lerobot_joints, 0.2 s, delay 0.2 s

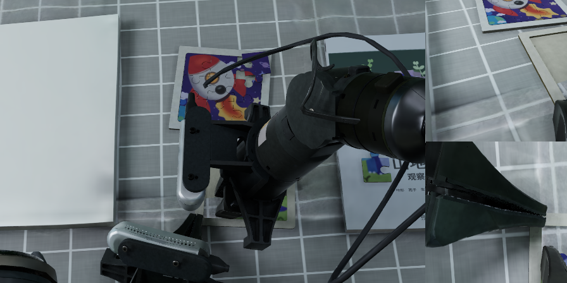R joints 44 112 -61 31 34 -70, 238 15 20, 0 38 -93, 100 -2 -1, 14. L joints -84 116 -25 -70 -66 4, 210 50 14, 88 -23 -42, -26 -97 -1, 0. Camera -25 19 711, 43 2 -90, 1 -100 -2
{"right_j1.pos": 44.4, "right_j2.pos": 112.2, "right_j3.pos": -61.1, "right_j4.pos": 30.6, "right_j5.pos": 33.8, "right_j6.pos": -69.8, "right_grip.pos": 14, "left_j1.pos": -84.5, "left_j2.pos": 115.9, "left_j3.pos": -25.1, "left_j4.pos": -70.1, "left_j5.pos": -66.3, "left_j6.pos": 4.3, "left_grip.pos": 0}

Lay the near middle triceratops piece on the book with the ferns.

{"right_j1.pos": 44.5, "right_j2.pos": 112.4, "right_j3.pos": -60.2, "right_j4.pos": 30.7, "right_j5.pos": 33.1, "right_j6.pos": -69.5, "right_grip.pos": 14, "left_j1.pos": -84.5, "left_j2.pos": 115.9, "left_j3.pos": -25.1, "left_j4.pos": -70.1, "left_j5.pos": -66.3, "left_j6.pos": 4.3, "left_grip.pos": 0}
